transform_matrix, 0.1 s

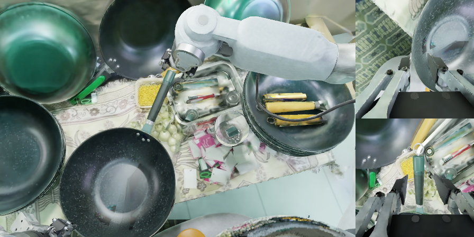R 557 -100 190, 30 9 -95, -63 -72 -27, 46. L 242 279 141, 14 -16 -98, 59 -78 22, 27. Camera 140 34 939, 35 -12 -93, -33 -94 0
right matrix: 0.710 -0.635 0.304 0.557 -0.685 -0.723 0.091 -0.100 0.162 -0.272 -0.948 0.190; gripper: 0.046
left matrix: 0.795 0.590 0.144 0.242 0.607 -0.778 -0.163 0.279 0.016 0.217 -0.976 0.141; gripper: 0.027

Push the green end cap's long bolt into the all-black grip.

right matrix: 0.712 -0.632 0.305 0.555 -0.683 -0.725 0.092 -0.100 0.163 -0.274 -0.948 0.194
left matrix: 0.794 0.590 0.144 0.242 0.607 -0.778 -0.163 0.279 0.015 0.217 -0.976 0.141; gripper: 0.028
